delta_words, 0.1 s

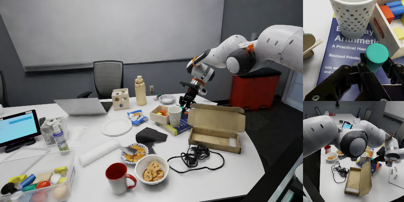R 172 517 945, -57 70 -43, -60 0 80, 31. Camera 615, -3 42 91, 100 8 0

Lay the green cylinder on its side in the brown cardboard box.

R right 8 up 59 away 5 ccw 2 tipright 2 close 31
